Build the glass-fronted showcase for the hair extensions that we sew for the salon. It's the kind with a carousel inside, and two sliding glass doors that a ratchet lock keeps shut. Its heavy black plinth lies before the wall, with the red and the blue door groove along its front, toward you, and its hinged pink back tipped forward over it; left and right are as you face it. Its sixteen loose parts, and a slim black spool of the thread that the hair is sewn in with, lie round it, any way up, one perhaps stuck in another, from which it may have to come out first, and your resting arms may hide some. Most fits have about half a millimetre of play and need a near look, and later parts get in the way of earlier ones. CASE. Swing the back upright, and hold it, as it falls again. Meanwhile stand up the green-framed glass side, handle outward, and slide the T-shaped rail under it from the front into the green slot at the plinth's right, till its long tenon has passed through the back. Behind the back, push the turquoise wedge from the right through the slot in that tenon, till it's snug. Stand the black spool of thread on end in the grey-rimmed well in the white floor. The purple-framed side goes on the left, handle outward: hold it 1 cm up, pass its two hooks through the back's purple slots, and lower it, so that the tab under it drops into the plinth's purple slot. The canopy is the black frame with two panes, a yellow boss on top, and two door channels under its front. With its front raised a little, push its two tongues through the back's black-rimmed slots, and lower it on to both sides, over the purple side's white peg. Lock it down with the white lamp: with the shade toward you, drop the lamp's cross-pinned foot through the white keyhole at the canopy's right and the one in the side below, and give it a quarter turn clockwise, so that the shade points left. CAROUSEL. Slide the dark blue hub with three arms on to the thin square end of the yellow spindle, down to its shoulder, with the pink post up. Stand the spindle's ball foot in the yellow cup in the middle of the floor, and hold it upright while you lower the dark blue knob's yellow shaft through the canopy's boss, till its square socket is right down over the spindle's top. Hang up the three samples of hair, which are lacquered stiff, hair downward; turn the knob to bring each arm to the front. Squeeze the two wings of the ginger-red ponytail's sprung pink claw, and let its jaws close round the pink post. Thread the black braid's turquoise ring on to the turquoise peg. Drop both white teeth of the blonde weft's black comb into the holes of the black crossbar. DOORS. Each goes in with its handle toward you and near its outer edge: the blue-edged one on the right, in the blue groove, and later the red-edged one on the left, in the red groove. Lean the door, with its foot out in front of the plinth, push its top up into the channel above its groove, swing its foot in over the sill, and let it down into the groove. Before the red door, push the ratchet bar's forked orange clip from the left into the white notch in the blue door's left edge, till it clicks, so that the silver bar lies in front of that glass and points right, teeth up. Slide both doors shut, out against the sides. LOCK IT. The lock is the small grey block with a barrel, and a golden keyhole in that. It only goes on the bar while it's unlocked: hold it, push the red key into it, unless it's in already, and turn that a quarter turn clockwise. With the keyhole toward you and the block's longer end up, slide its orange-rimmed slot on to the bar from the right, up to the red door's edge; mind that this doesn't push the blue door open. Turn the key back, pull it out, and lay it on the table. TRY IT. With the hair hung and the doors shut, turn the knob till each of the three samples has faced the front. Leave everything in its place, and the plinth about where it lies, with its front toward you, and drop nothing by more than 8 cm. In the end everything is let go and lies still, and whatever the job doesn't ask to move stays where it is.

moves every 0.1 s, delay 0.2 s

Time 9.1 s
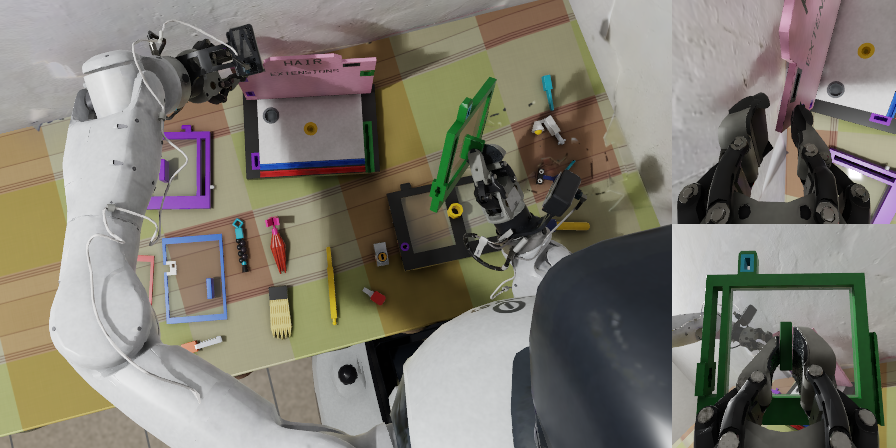C586 R548732294450461577544566561011e637735197 L458753334549578539526529408018e433674233

R497505488485489517490 Le502490504
R495507489486490515490 Le502489504
R492509489486490514490
R490512490486490513490
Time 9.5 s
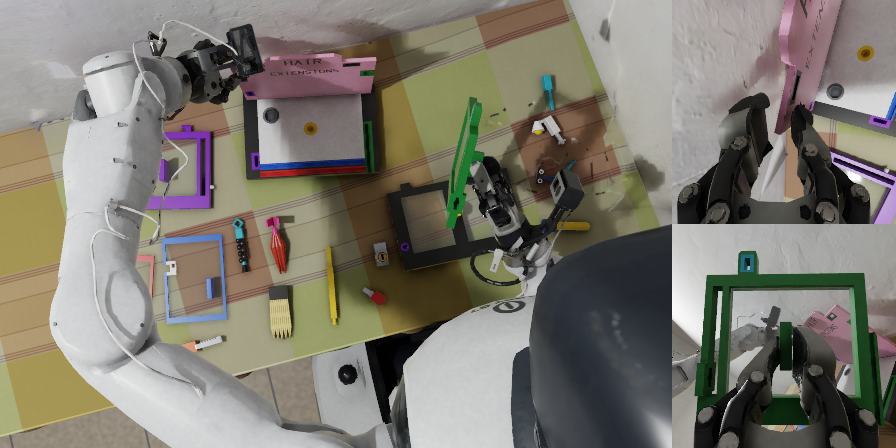C586 R548734290448465578514586549011e639734196 L459753334549578539526529408018e433673233

R482519491484490511490
R475524493483490509490
R467529496484491503490
R462533499486493498490 Le502492503
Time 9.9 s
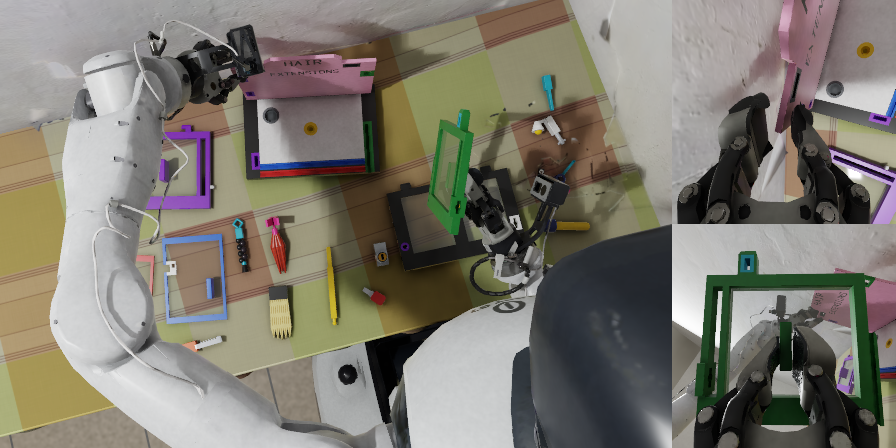C586 R541743287442474577492596526011e637735197 L458753334549578539526529408018e434672234

R459534501488494495490e472512504 Le502491504
R457535502488495493490
R462533505489496494490
R466530506492496495490
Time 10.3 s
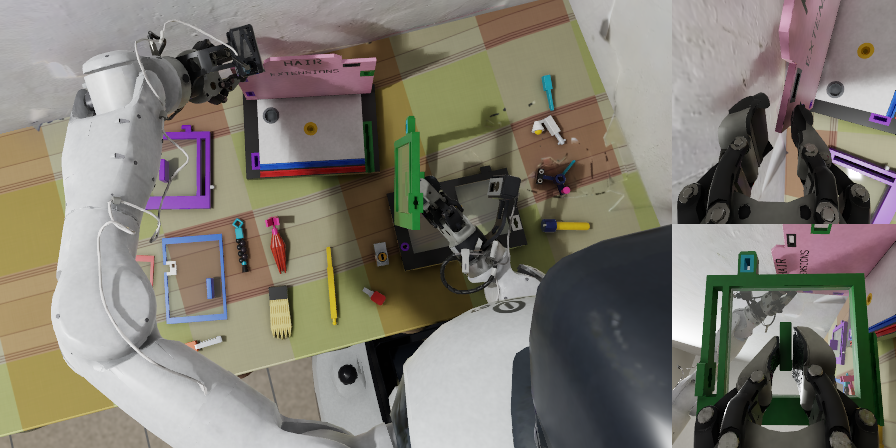C586 R525759288434495575499600505011e629739200 L459753334549578539526530408018e434670234

R480525510496498497490
R491519513
R498510509
R500501504 Le502494503
